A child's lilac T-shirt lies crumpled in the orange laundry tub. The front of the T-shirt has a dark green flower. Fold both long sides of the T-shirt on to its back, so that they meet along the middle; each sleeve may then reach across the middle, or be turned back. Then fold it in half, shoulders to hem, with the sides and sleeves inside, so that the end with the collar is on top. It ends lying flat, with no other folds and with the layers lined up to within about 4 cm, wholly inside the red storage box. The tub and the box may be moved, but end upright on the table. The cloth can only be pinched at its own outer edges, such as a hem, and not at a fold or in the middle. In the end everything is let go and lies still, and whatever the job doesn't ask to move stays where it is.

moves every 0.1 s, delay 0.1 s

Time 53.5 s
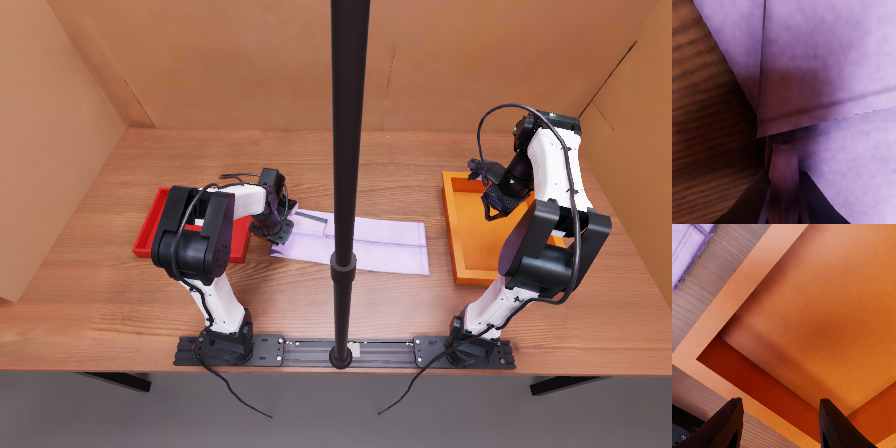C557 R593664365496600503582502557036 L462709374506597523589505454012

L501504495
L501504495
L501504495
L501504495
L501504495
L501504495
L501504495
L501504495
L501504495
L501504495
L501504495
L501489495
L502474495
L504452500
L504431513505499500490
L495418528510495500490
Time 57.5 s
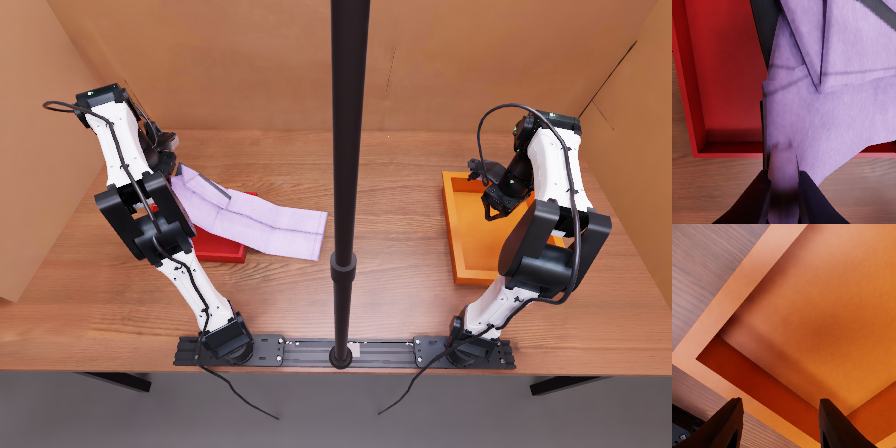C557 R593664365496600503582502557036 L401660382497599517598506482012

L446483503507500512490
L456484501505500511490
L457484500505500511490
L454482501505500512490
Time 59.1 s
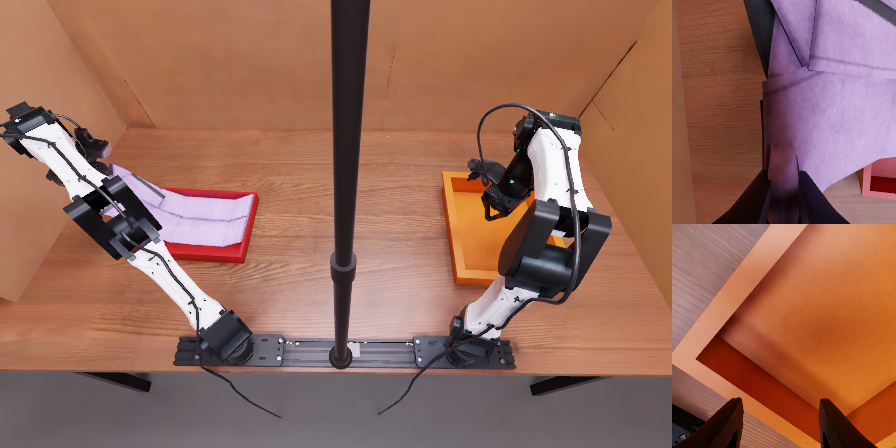C557 R593664365496600503582502557036 L353666386478593530595528483012

L470485499504500511490
L473485497503499510490
L476484498503499509490
L478482498503498509490
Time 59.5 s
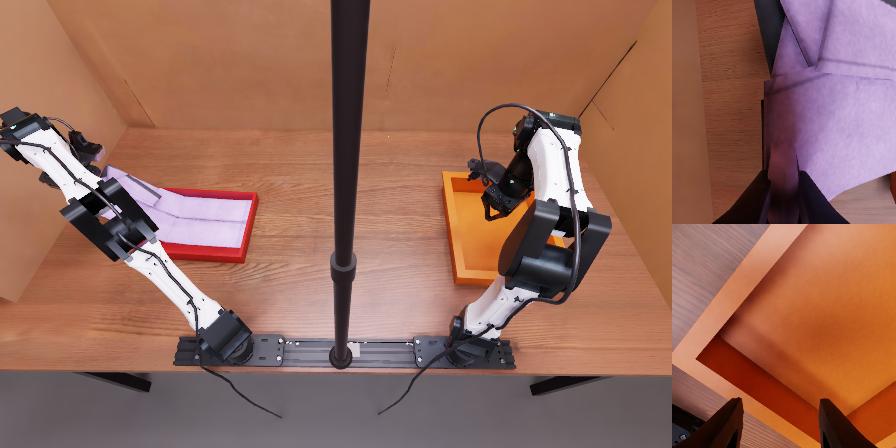C557 R593664365496600503582502557036 L347668386475591532593532482012

L479481498504498509490
L479481498504498509490
L480482497503498508490
L481484497503498507490
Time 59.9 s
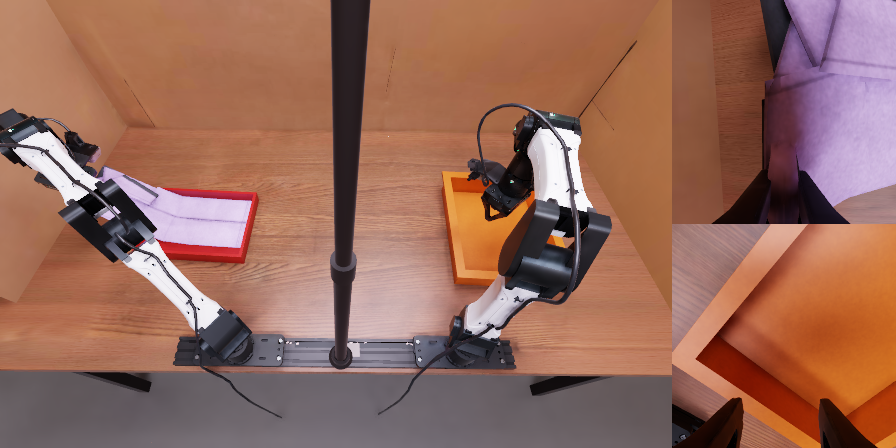C557 R593664365496600503582502557036 L343669387472590533592535482012

L483483497503498507490
L486481497503498507490
L488478498503498507490
L489478498503498507490
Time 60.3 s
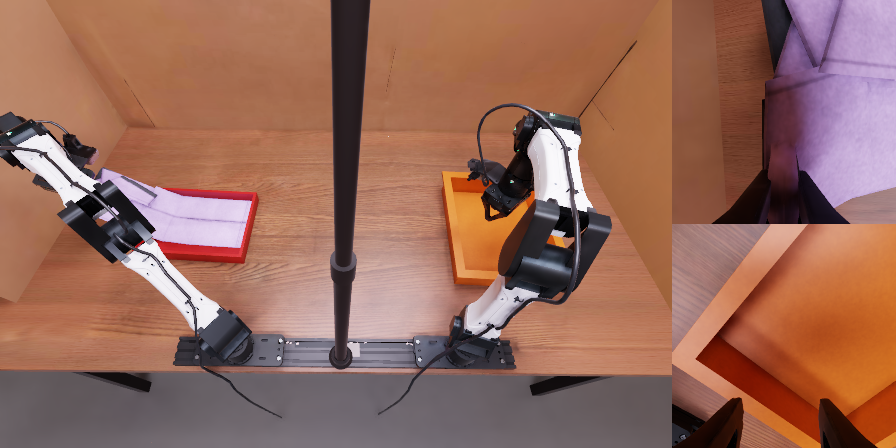C557 R593664365496600503582502557036 L341670387472590533592535482012

L490478498503498506490
L490479498503498506490
L491482498502498506490
L495490497501498503490
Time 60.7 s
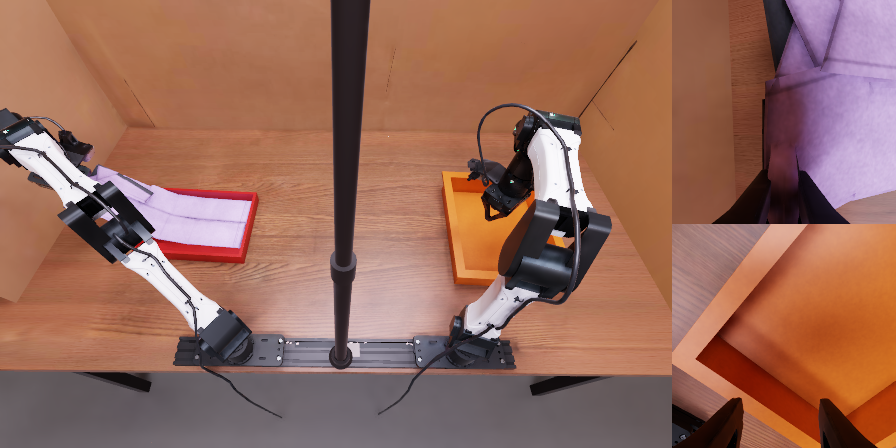C557 R593664365496600503582502557036 L340668387469588535591538483012

L496491498500499503490
L498492498
L499495498
L500498498
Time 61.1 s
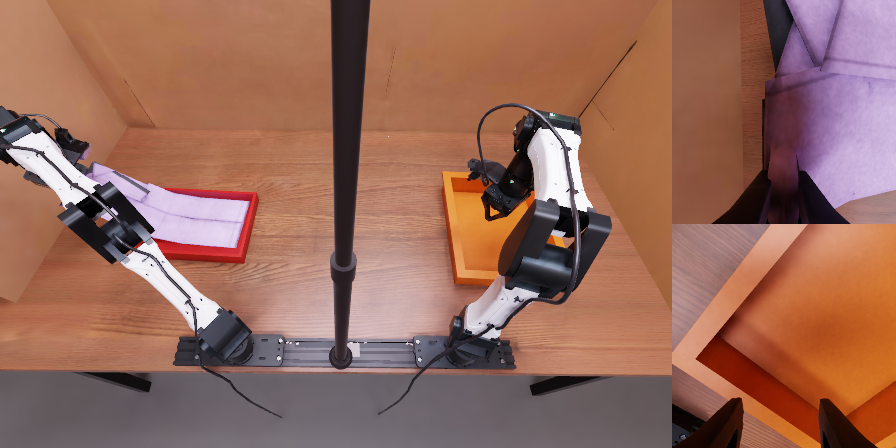C557 R593664365496600503582502557036 L338666387467587536590540484012

L501498498
L501498499
L501498499
L501498499
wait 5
L494498495501500501490
L488499490
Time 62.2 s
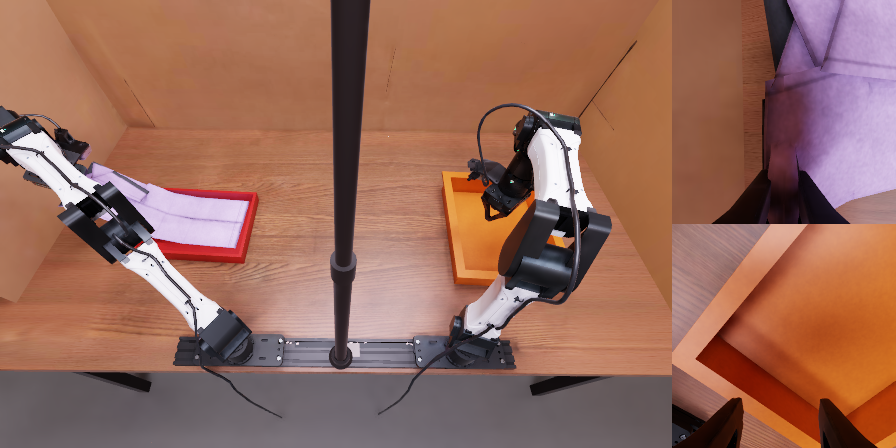C557 R593664365496600503582502557036 L338666387467587535590541484012

L489499491
L492498497
L498499503
L500503506
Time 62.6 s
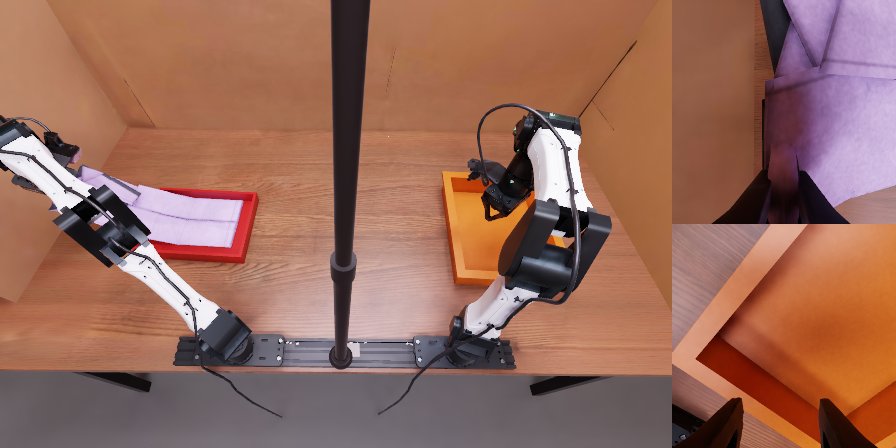C557 R593664365496600503582502557036 L335664383465587535590542486012

L516505505498501498490
L531504505495500496490
L542499502492498495490
L535490506495498498490
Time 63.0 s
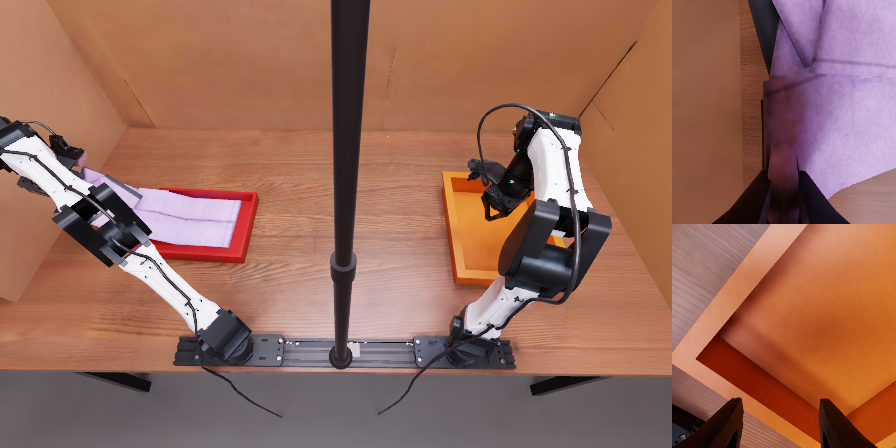C557 R593664365496600503582502557036 L339667382468589531591538484012

L536487505495497498490
L539491500493496497490
L545494499491495496490
L534495502494496498490
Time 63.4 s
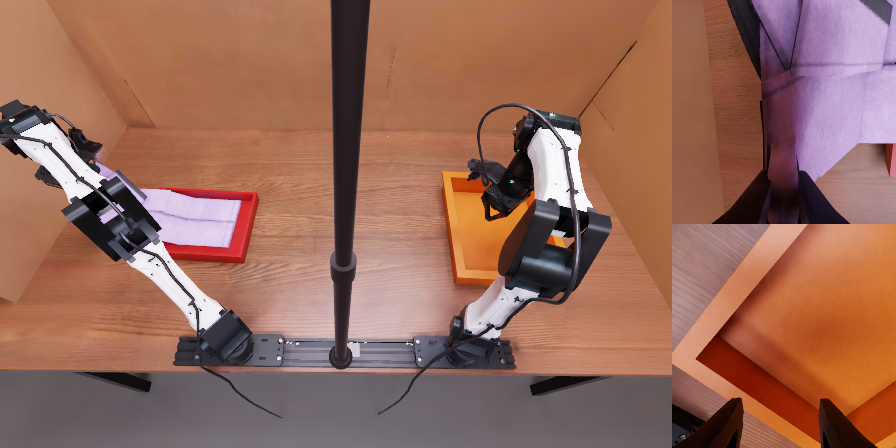C557 R593664365496600503582502557036 L351663382471593524592534481012

L534495501494496498490
L538496498493495497490
L545496498492495497490
L535495502495496499490
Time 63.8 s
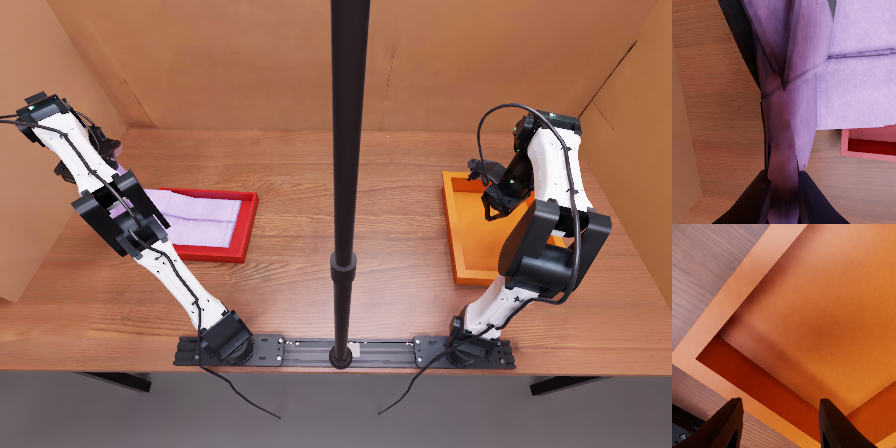C557 R593664365496600503582502557036 L360662382474595517594529481012

L535497500496495501490
L538501497496495502490
L544502498496495503490
L533499501498496504490
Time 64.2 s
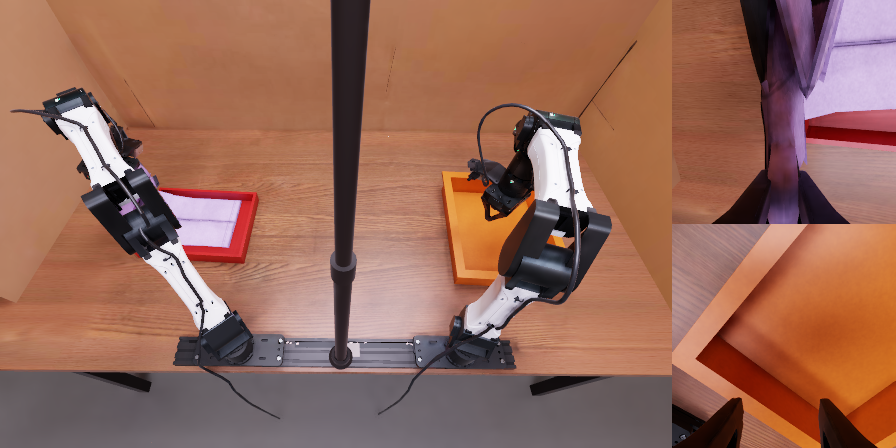C557 R593664365496600503582502557036 L375662381474596510594527480012

L531502500499496505490
L533507498500495507490
L542510497499496507490
L532506498499496506490
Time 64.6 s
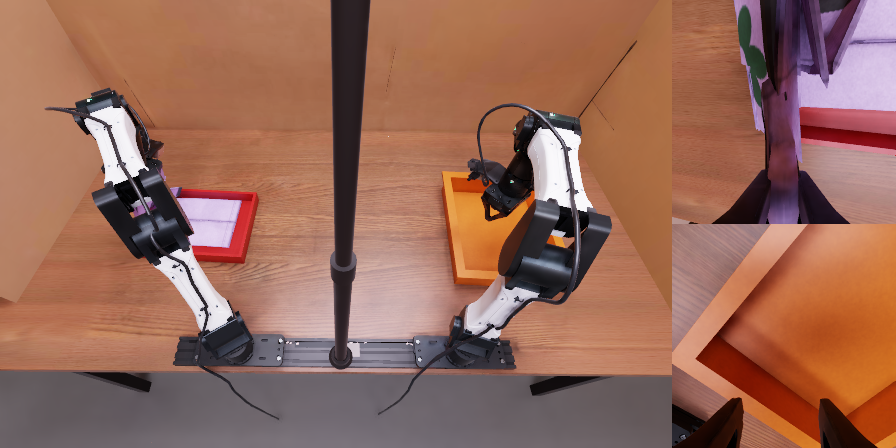C557 R593664365496600503582502557036 L384663381470595509593531481012

L529509498500495507490
L530514497501495509490
L538518496500496510490
L529512497500496508490
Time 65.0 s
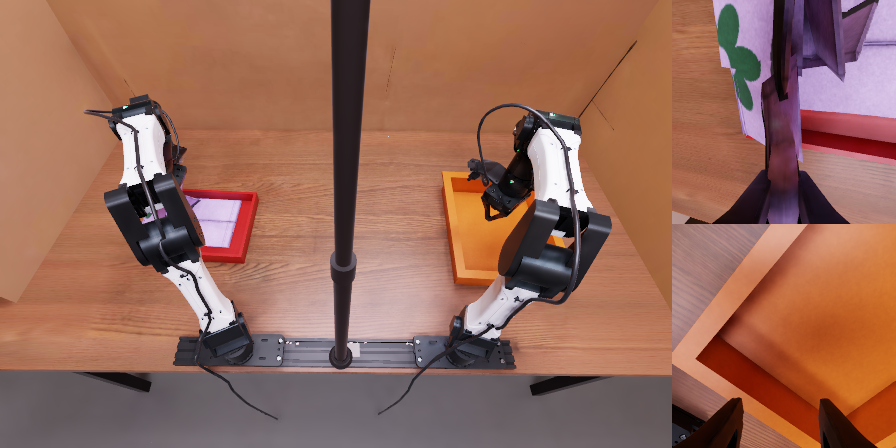C557 R593664365496600503582502557036 L397666380463593509591538481012

L525515496500495509490
L526520496501494511490
L532525495500495512490
L523517496501495509490
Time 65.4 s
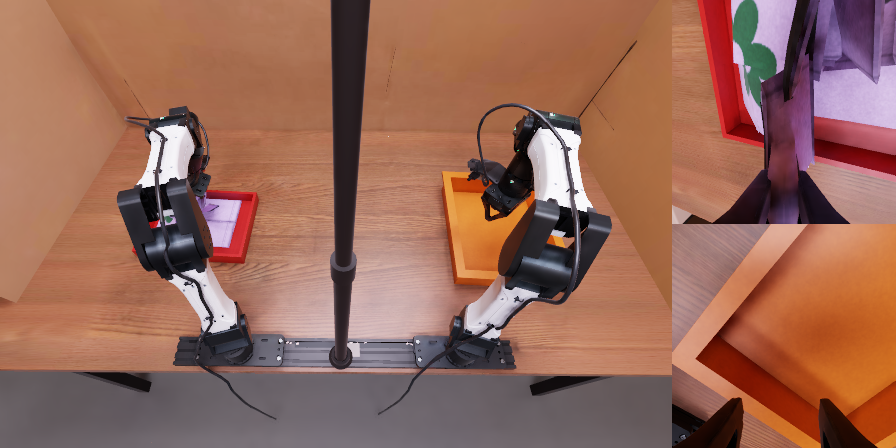C557 R593664365496600503582502557036 L406671380457590509588544482012

L519519495502494510490
L519523496503495512490
L524529495502496513490
L518523495501496510490
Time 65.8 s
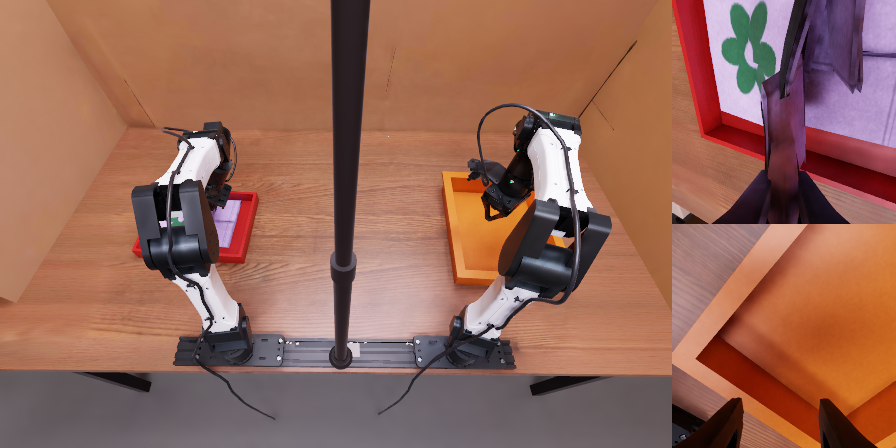C557 R593664365496600503582502557036 L415680379449585510584552484012

L513520495502495509490
L510521497502495509490
L511523495500495508490
L509523495499496507490
